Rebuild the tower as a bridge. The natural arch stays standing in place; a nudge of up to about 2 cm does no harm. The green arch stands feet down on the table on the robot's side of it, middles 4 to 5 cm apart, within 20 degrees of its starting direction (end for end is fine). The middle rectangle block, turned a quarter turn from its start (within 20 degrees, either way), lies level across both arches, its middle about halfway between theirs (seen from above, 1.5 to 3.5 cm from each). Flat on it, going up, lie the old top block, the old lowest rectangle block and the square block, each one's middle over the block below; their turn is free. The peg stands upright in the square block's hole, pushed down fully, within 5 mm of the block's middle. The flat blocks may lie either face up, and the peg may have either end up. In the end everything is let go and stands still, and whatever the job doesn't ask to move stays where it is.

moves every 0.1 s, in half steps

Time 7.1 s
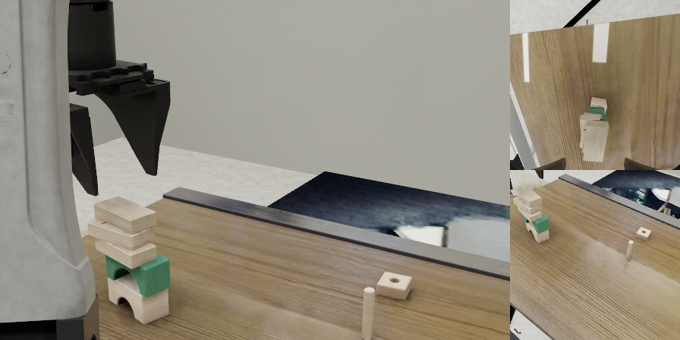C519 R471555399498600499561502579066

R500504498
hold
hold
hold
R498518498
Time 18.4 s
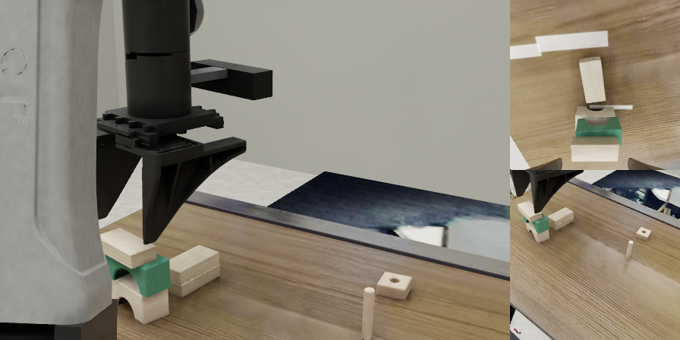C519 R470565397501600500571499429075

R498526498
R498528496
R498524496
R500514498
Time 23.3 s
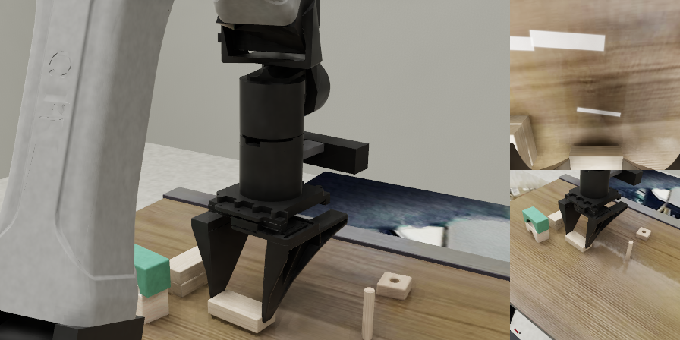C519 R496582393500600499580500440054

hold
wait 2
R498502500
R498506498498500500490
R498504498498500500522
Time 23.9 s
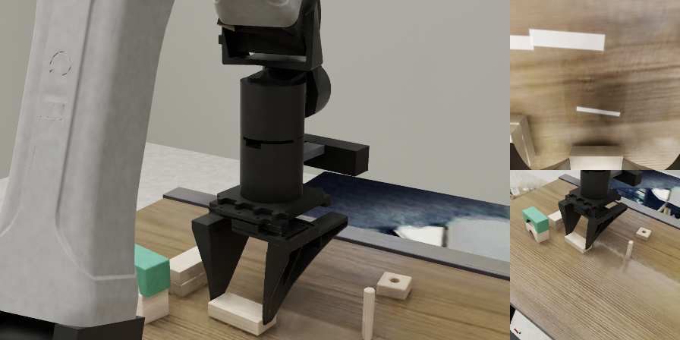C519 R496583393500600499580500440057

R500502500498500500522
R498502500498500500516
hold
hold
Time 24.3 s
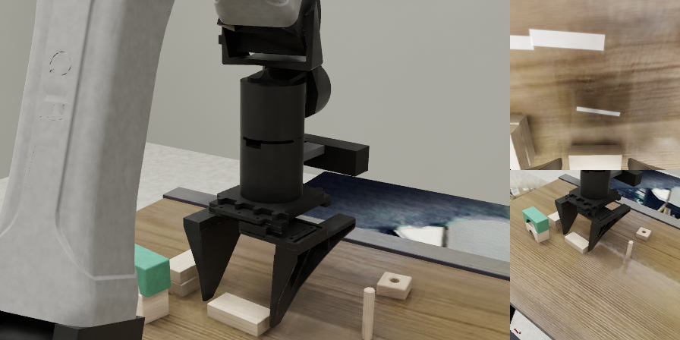C519 R496583393500600499580499440075

hold
hold
R503470508502500498500
R506436517506500497500
R504414524510502497500
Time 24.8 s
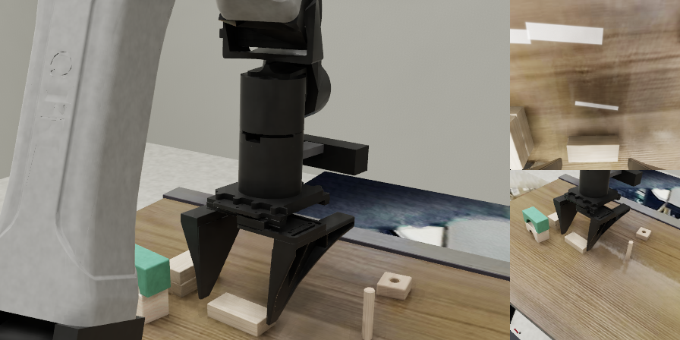C519 R496580391498600495580498440075

R499402534517504494500
R475400532517506494500
R452400535519508494500
R430412539519508494500
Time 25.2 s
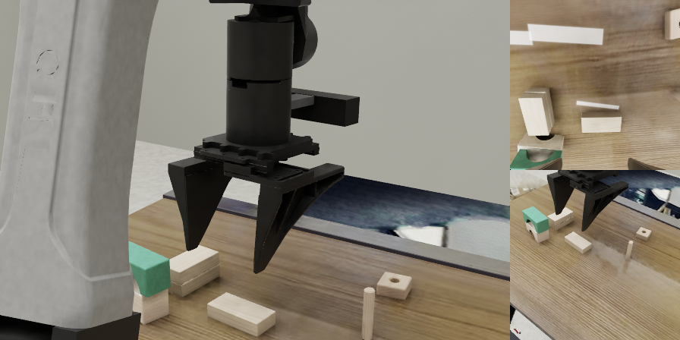C519 R491568393499600496580498440075

R422424538517510496500
R428434533515512495500
R431446531514514497500
R435452530516514498500
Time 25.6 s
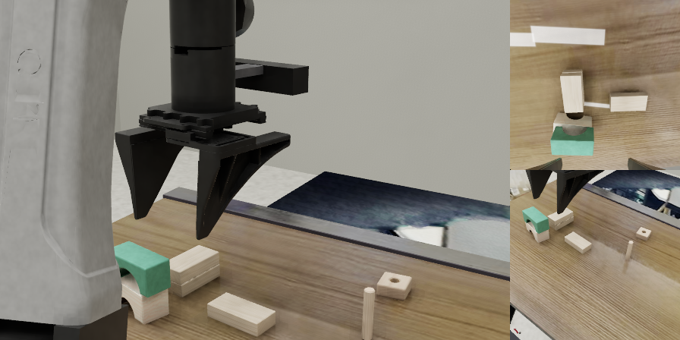C519 R480563396500600496578498438075

R453458525516512498500
R468476519512510497500
R479490514510508499500
R481500508508506499500
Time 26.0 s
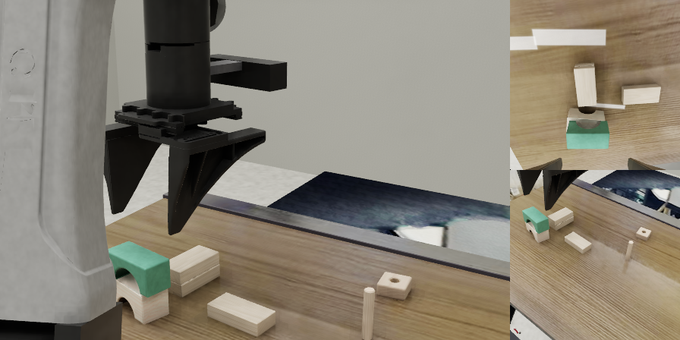C519 R475563397500600497576498435075

R481508504506504499500
R484504498
R488504501
R492504503
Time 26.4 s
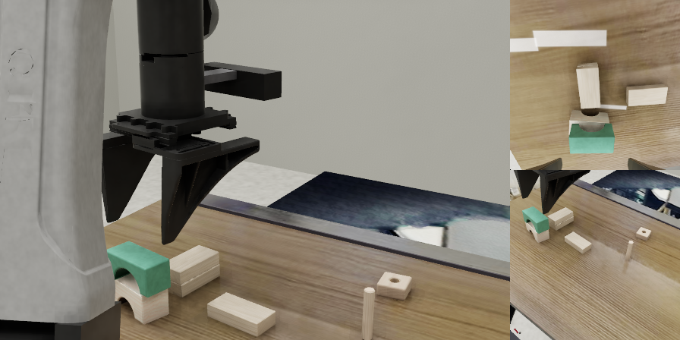C519 R474565397501600498575498434075

R492508501
R492510501
R492510501
R492508501
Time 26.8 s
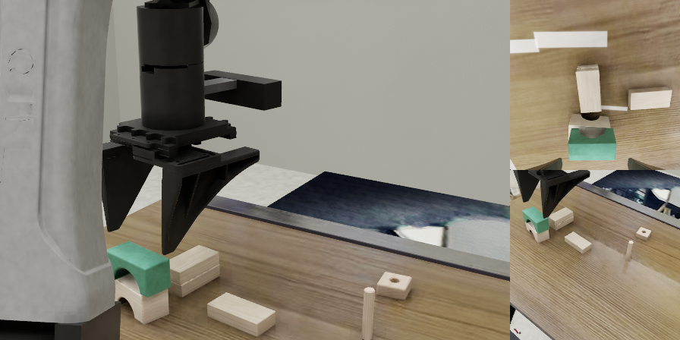C519 R474568397501600498575499434075

R492504501
R492500501
R494498503
R494498501
R494498501
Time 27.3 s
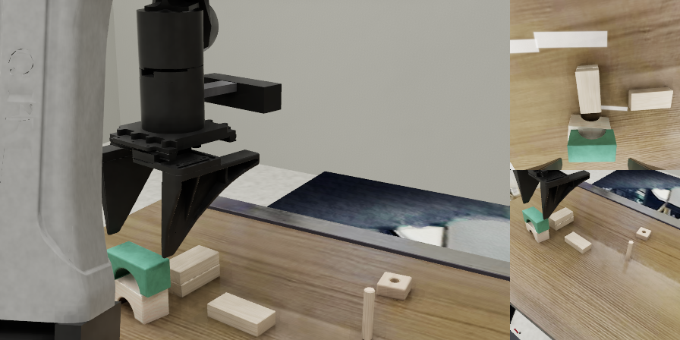C519 R474568397501600499575499434075

R492498501
R494496501
R496496502
R500494502
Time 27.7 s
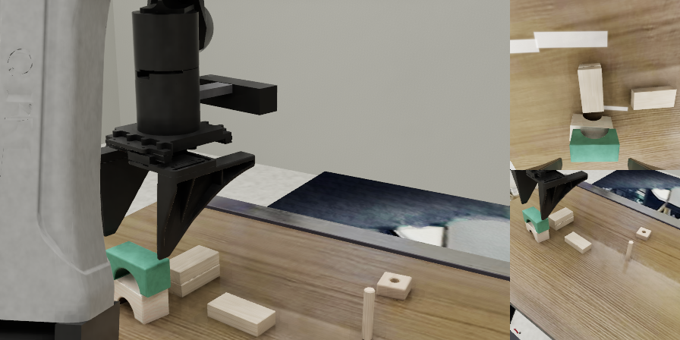C519 R473569397501600499575499434075

R500494502
R500494502
R500494502
R500494502
R500494500
R500496502
R500496500
hold
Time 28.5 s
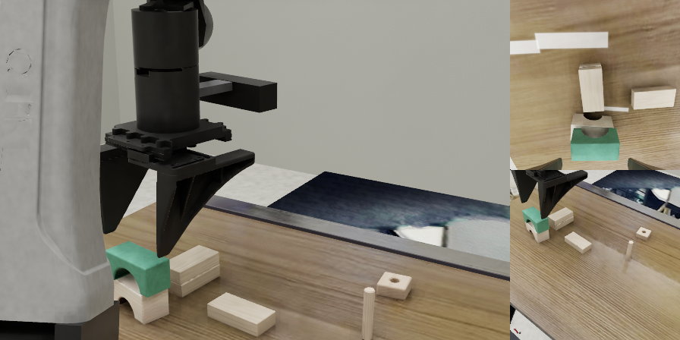C519 R473568397501600499575499434075

hold
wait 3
R500518500
R500534500
R500534496
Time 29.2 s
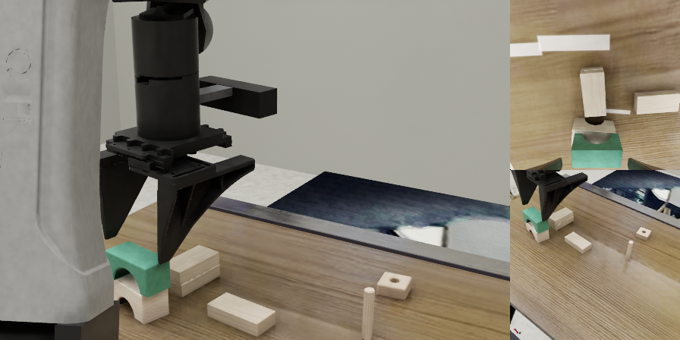C519 R473570398501600501575500434075

R501528494
R500520496
R500516498
R500514496
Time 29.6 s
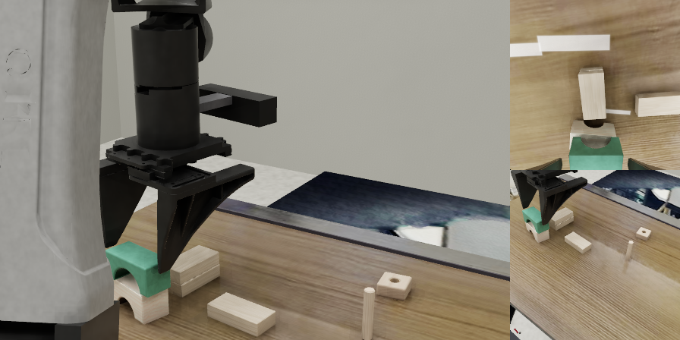C519 R473572398501600502575500434075

R500512496
R500512496
R500512496
R500512498
R500512498
R500512498496500502471
R500508498496500502471
R500504500498500500486
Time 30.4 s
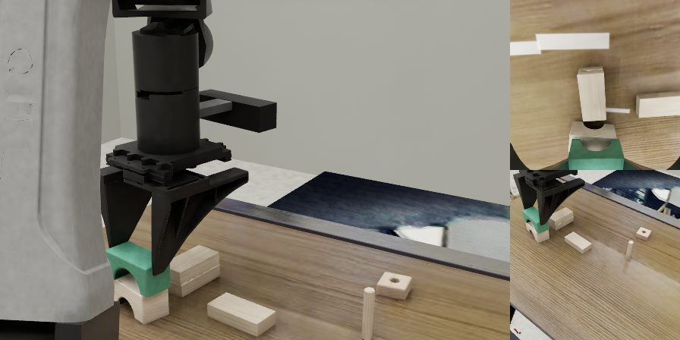C519 R472573398501600500575500434056

R502502498498500500491
R502502498498500500491
R500502500498500500491
R501474506502500500490
R501446512506500501490
R495440512508502499490
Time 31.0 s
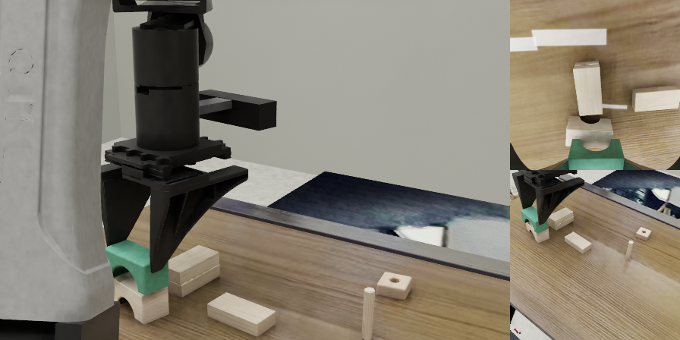C519 R472571396500600497575498434056

R491440513514502499490
R479460490512506499490
R467474473512508499490
R463488464510510499490
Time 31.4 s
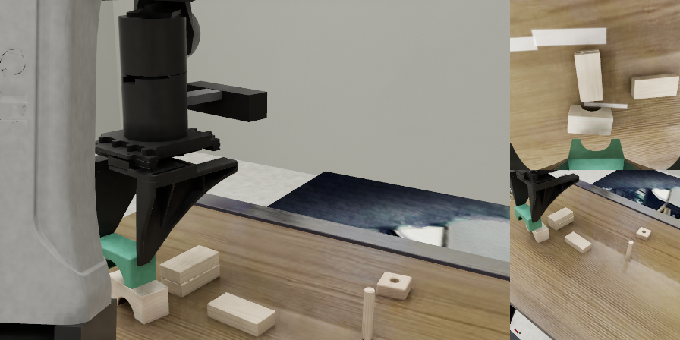C519 R469569393500600497574498433056

R465500470510512499490
R478510484508512499490
R487512493508510501490
R492508499508508501490
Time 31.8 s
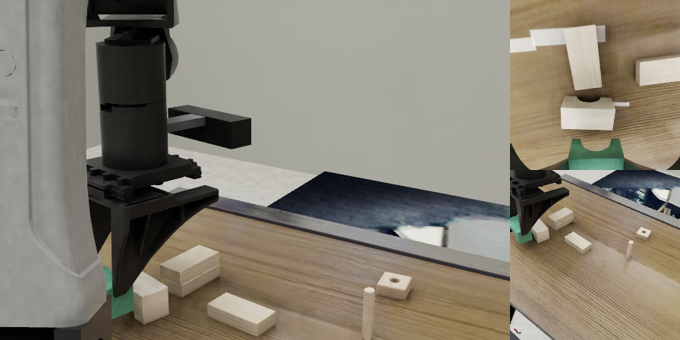C519 R466574389501600497572497430056

R494506501508506501490
R496500502506504499490
R496500502506504499490
R498502504506502499490
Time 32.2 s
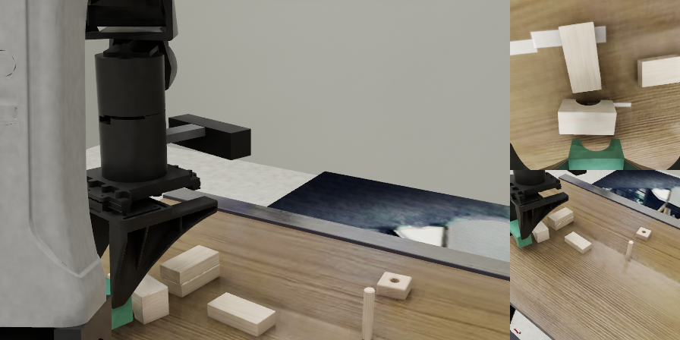C519 R465577389501600497571498429056

R498506504
R498506504
R498510502
R498508500
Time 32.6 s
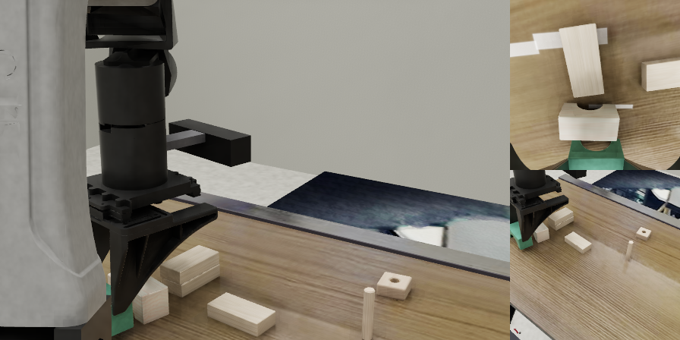C519 R465579389501600499571499429056

hold
hold
R498496502
R498496502
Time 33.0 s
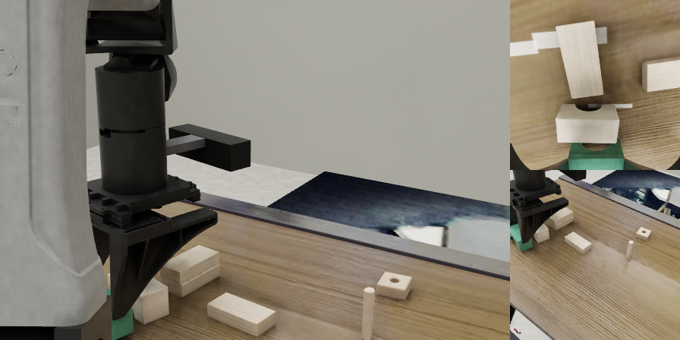C519 R465579389501600498571498429056

R500494502
R500494502
R502494504
R502494504
R500494502
R500494502
R500494502
R500494502
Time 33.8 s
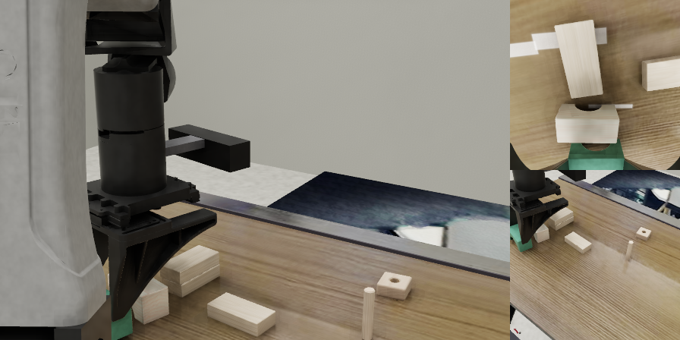C519 R465579389501600499570498429056

R500494502
hold
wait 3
R500502500
R500506500
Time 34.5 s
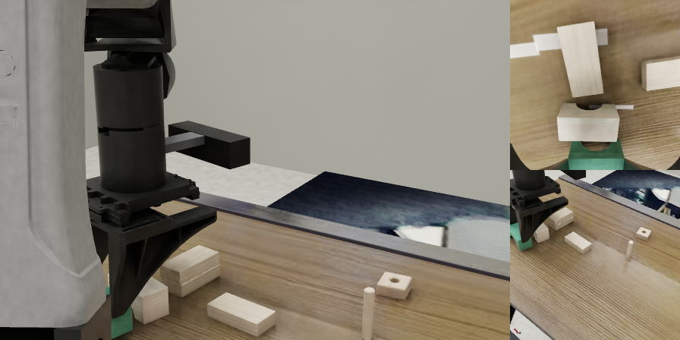C519 R465579389501600500570499429056

R500508500
R500510498
R500508498
R500506498
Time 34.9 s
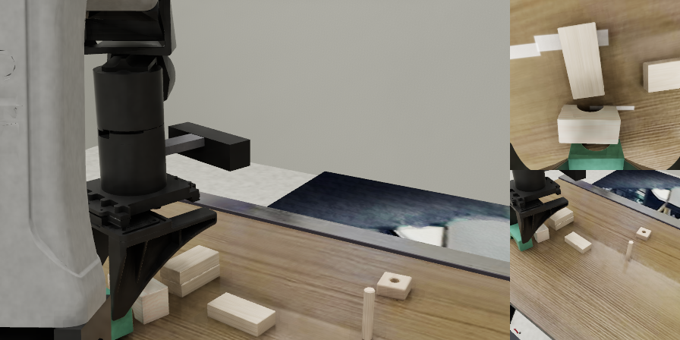C519 R465579390501600500570499429056

R500506498
R500506498
R500506498
R500506498
R500506498
R500504498
R500504498
R500504498
R500504498
R500504498
R500504498
R500508496
R500510496496500502490
R500510496496500502520
R500506498496500502520
R500506498496500502514
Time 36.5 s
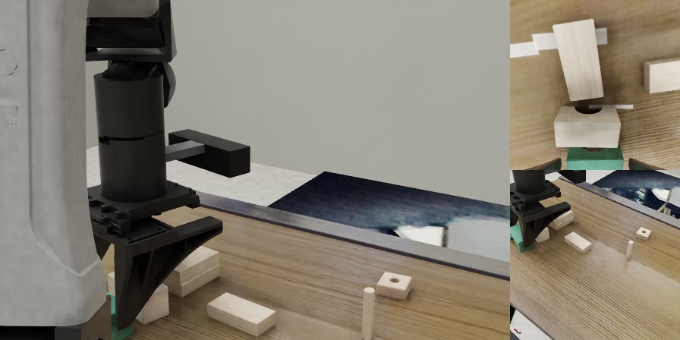C519 R465581389501600499570498429076

hold
hold
hold
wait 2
R501466512506500501500
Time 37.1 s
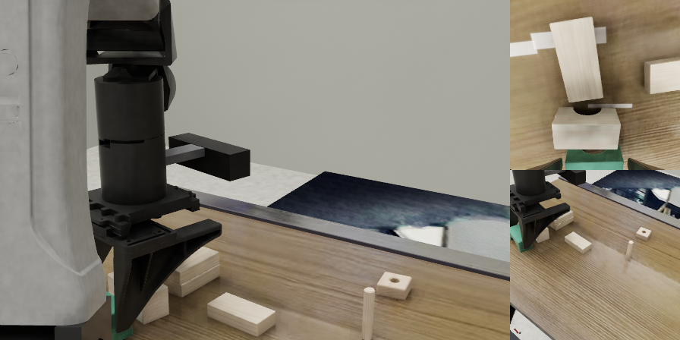C519 R465581389501600497570497429074

R502434520510500499500
R505418531512498499500
R510412539518496500500
R523430549516492500500
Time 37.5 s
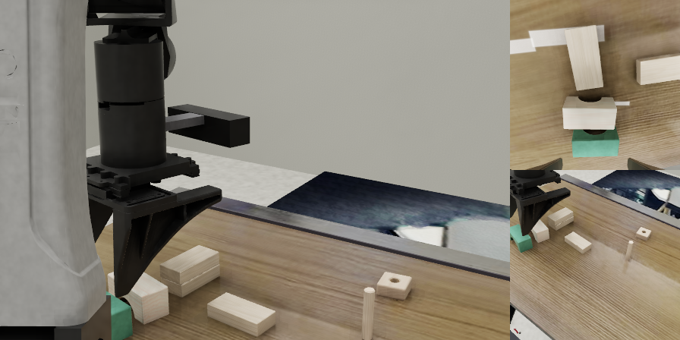C519 R465572390501600496571497430074

R535448552510490501500
R552466563508488501485
R560488568506486501485
R553498557504486500500
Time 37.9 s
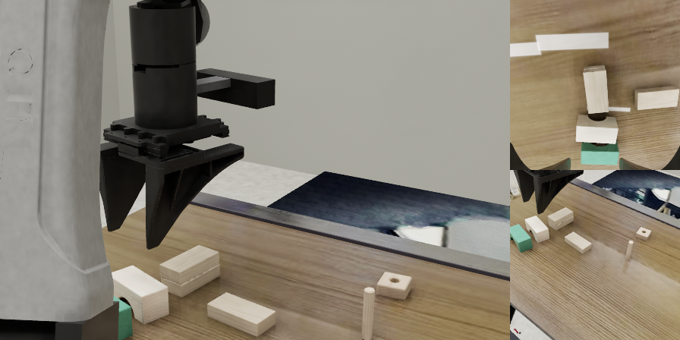C519 R473568400501600500574499433058

R553500557502484500500
R551498557504484500500
R547500555504486500500
R538506544506488499500
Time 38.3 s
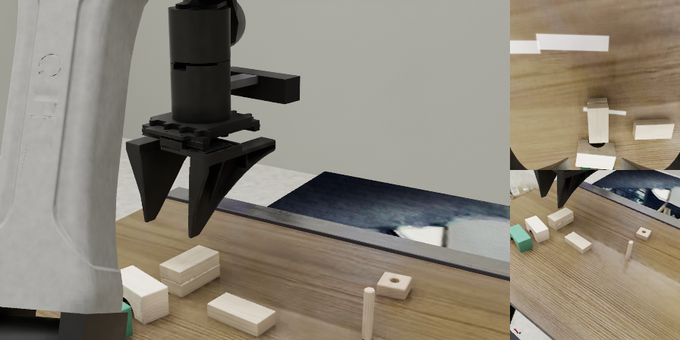C519 R480569409501600500578499438058

R528510537506490499500
R523510528506494499500
R518512520504496500500
R513514509
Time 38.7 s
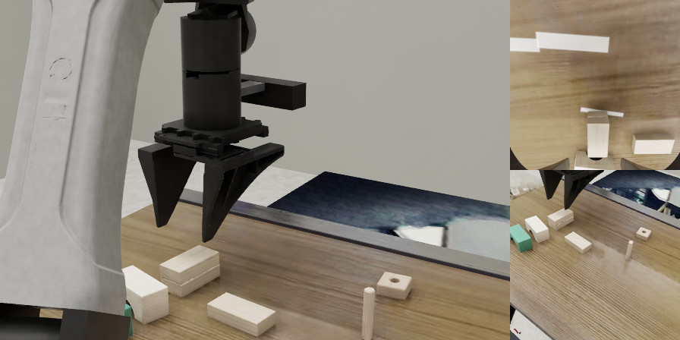C519 R482572411501600500580499440058

R509514507
R506516501500500500500
R503520490
R503524486
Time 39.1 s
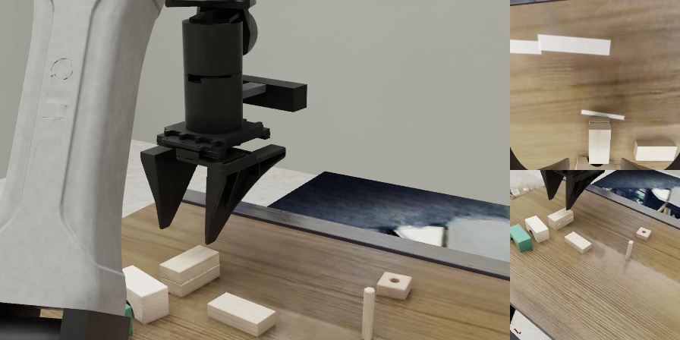C519 R483573412501600501581500441058

R503526486
R503518488
R503512492
R505508494
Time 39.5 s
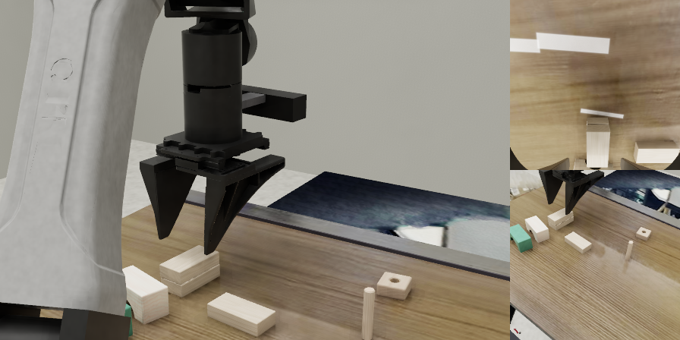C519 R482575411501600500581500441058

R504508496
R504508496
R504508496
R505506494
R504504496
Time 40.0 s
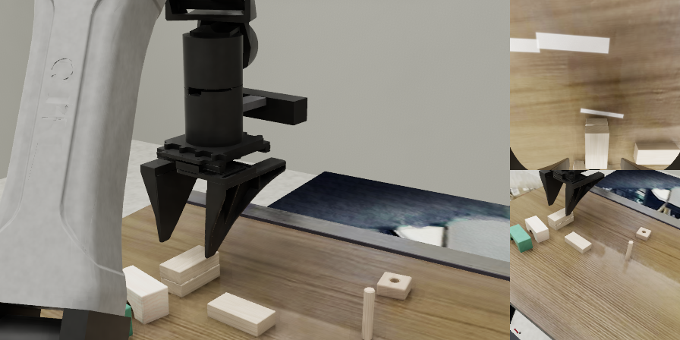C519 R483575411501600500580500441058

R502502498
hold
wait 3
R500514500498500500500
R500528500
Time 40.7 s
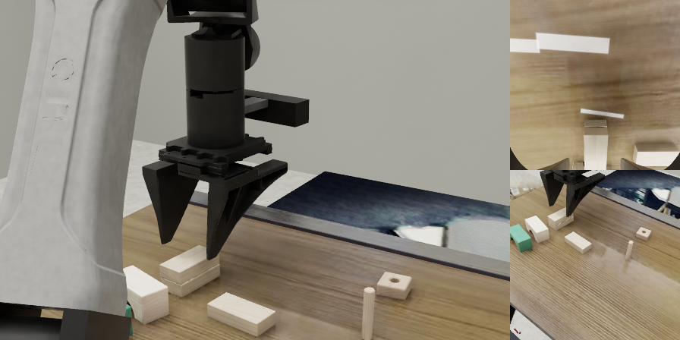C519 R483577411501600500580500441058

R500540498
R501544494
R500534496
R500524496
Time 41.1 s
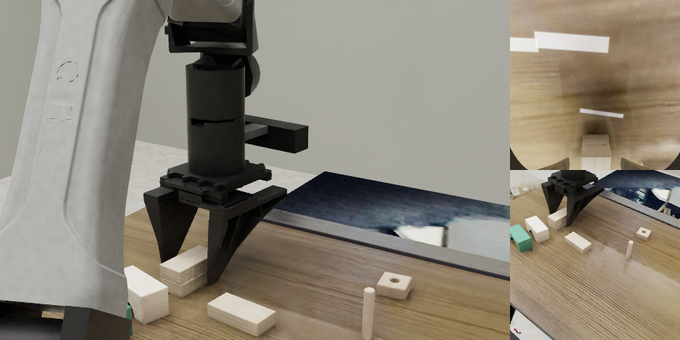C519 R483583410501600499580499441058

R502512498
R502504498
hold
hold
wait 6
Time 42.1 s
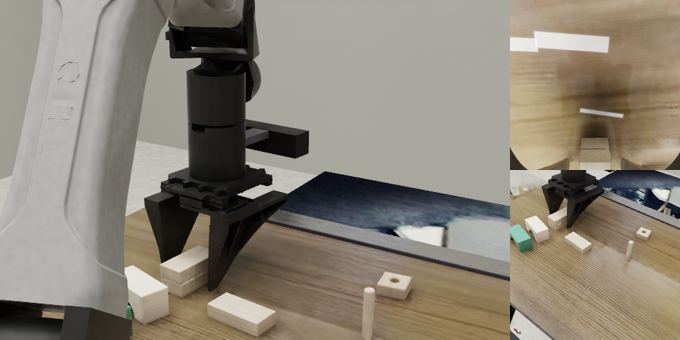C519 R483584410500600499580499441058

R500500500500500502460
R500500500500500502460
R500500500500500500472
R498500502500500500490
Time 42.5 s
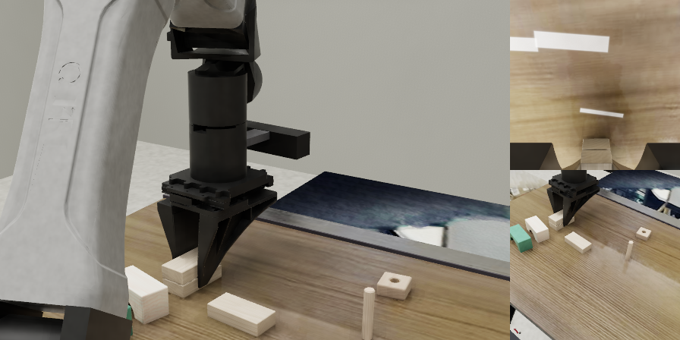C519 R483584410500600499580499441025

R498500502500500500491
R498500502500500500491
R499466510504500500490
R502430516508500499490
R498410518510500499490
R498400522514500497490
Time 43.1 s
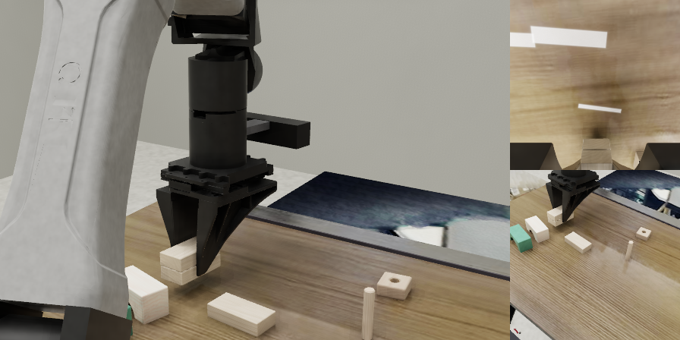C519 R483580409500600495580497441025

R482414496512500497490
R470426475510500499490
R452444457512502499490
R437462447510502499490
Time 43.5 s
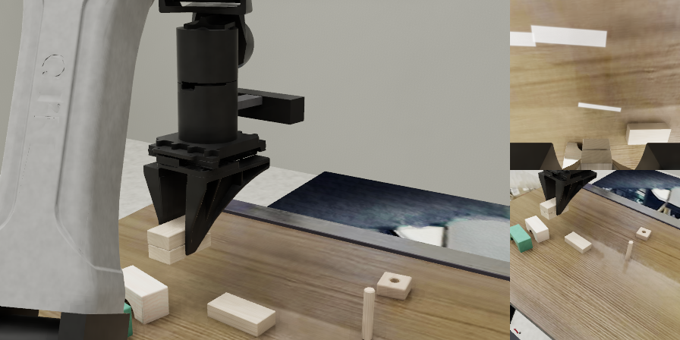C519 R480573403500600496581498441025

R440474458510502499490
R449478471512502499490
R460482478512504499490
R464482478510504499490
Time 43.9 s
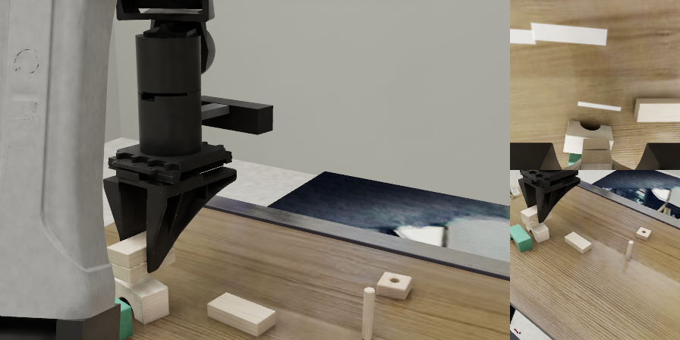C519 R473574396500600496581497441025

R468482483510504499490
R475480491510502499490
R482482498510502499490
R486486503510502499490
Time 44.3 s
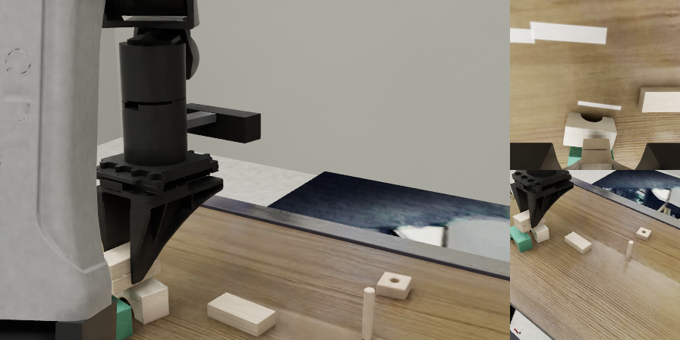C519 R470575394500600496580497441025

R488490503508502501490
R488492501508502501490
R488494503508500501490
R486494501506500501490
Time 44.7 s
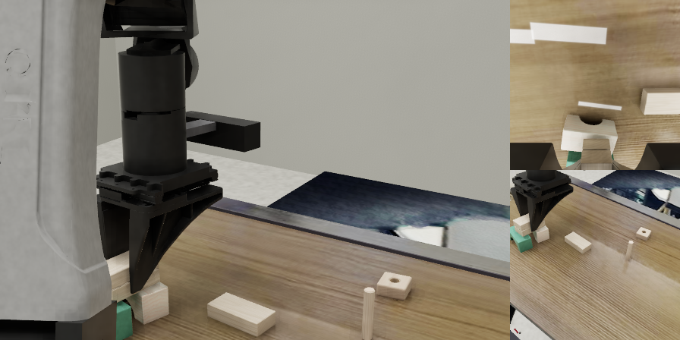C519 R470577393500600496580497440024

R486488503506500501490
R488486503506500501490
R488486503506500501490
R488486503506500501490
R488486503506500501490
R488488503506500501490
R494488503506502501490
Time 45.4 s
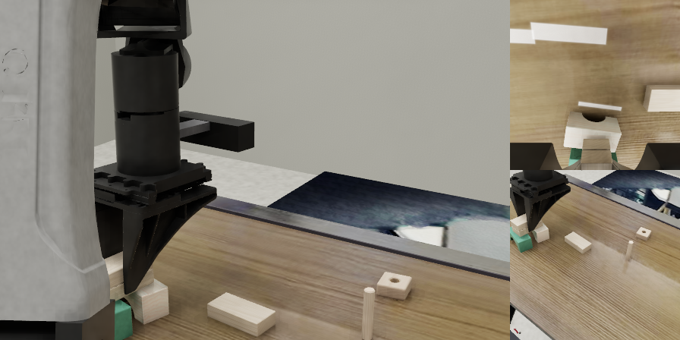C519 R469577393501600497580498440024

R497488506
R500492504
R500496502
hold
